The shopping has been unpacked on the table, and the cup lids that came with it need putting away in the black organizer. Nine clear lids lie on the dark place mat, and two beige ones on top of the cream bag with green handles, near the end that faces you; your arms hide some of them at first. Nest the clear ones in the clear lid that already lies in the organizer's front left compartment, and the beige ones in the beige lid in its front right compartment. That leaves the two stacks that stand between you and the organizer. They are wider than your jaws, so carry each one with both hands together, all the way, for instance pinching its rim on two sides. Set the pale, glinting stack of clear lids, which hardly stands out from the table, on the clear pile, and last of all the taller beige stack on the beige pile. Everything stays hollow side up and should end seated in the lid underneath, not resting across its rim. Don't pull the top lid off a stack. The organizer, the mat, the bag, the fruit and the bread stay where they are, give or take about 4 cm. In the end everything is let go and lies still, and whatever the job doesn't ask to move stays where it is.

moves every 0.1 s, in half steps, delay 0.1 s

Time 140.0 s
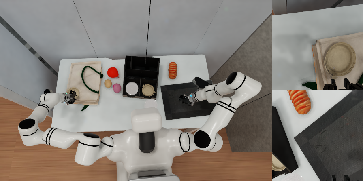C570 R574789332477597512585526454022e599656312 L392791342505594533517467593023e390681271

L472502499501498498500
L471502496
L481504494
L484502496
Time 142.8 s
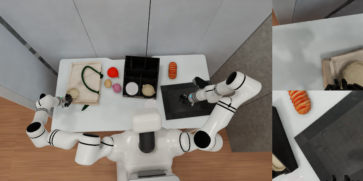C570 R574789332477597512585526454022e599656312 L382802341506594534515466593009e391695270

L500502500500500500494
hold
hold
hold
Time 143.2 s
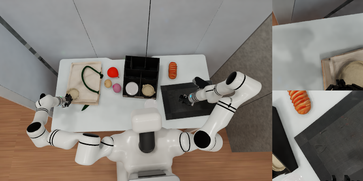C570 R574789332477597512585526454022e599656312 L382802341506594534515465593004e391695270

L501478498
L503456499
L517450501
L536458502
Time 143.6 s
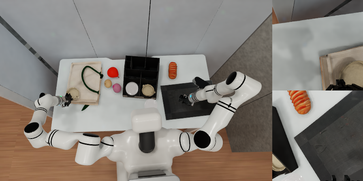C570 R574789332477597512585526454022e599656312 L384798341507594534515466593004e390691270

L551474502
L556484506
L562488507
L561488509506504502497
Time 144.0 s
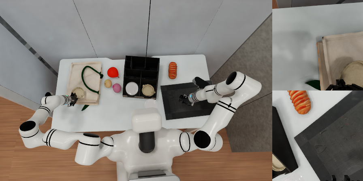C570 R574789332477597512585526454022e599656312 L396794340506594533513467593004e390683270

L563488511506504502497
L564490508503504503497
L564488512504506502497
L567488511504506502497
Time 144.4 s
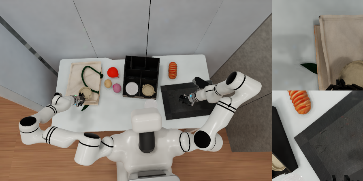C570 R574789332477597512585526454022e599656312 L409793340506594534513465593004e391680274

L568494505
L572494504502506501497
L569494506
L569494506
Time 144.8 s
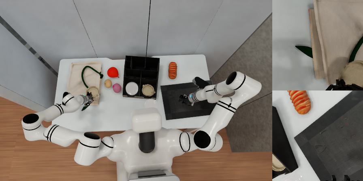C570 R574789332477597512585526454022e599656312 L423792341506594535514465593004e392683277

L571494506
L574494505504504500497
L574494505
L575494503
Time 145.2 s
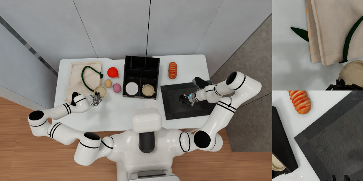C570 R574789332477597512585526454022e599656312 L436791341505593536514464592004e394689283

L576492506
L576492506
L576494506
L576494504
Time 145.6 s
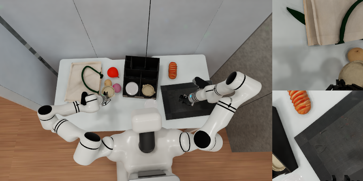C570 R574789332477597512585526454022e599656312 L450790341505593536514463592004e400695291

L575494502
L575494502503504499497
L575494502
L575494502
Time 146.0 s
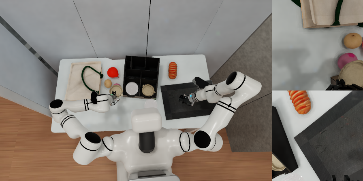C570 R574789332477597512585526454022e599656312 L464789342506593537514463592004e409701299

L575496503
L575496502503502499497
L576496500
L574496499
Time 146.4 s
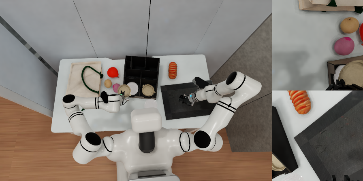C570 R574789332477597512585526454022e599656312 L478789342506592538514462591004e421706307

L574496501
L575498502502504501497
L576498500
L576496500
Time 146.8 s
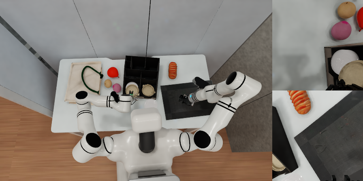C570 R574789332477597512585526454022e599656312 L492789342506592538515461591004e435709312

L576496500503502499497
L572498498
L546498498
L538496499
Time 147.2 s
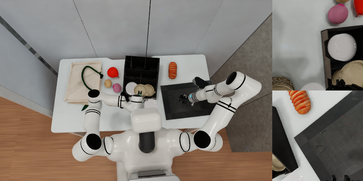C570 R574789332477597512585526454022e599656312 L505789342506592539515460591003e448710314

L539498501
L542498498
L533498499
L529498499
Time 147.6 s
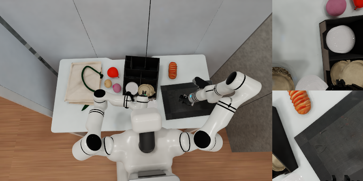C570 R574789332477597512585526454022e599656312 L512789342506592539515460590003e455710314

L524498499
L520498498
L518498499
L520498500
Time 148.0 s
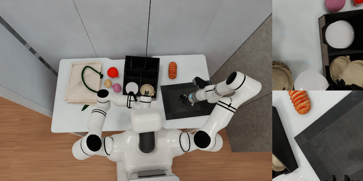C570 R574789332477597512585526454022e599656312 L516789342506592539515460590003e459709314

L520498500e517482505
L515498500e512480507
L507496505
L500496504
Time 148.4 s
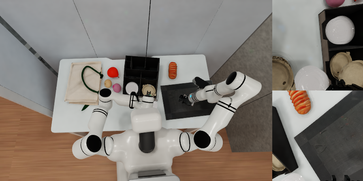C570 R574789332477597512585526454022e599656312 L519789342506592539515460591003e461707314

hold
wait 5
L499516513491504501497
L498534525481508505498
L495542537474506504498
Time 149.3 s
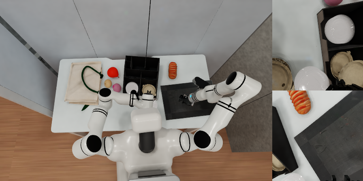C570 R574789332477597512585526454022e599656312 L519791344506594535519465592003e462707315

L500546535470508505498
L502550525475506502498
L506550516482502501498
L508548506488502502498
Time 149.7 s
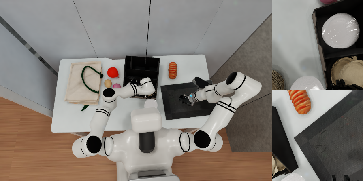C570 R574789332477597512585526454022e599656312 L517800352504598517526482595003e468706313

L511542500
L509530493
L505522493
L504512495498500499514e510496498
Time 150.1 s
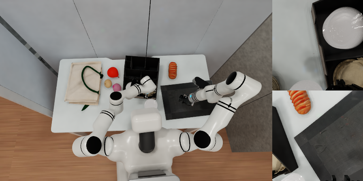C570 R574789332477597512585526454022e599656312 L517808353503599514526486595003e475708310

L504504495498500499511e506492501
L504498500500500500507
hold
hold
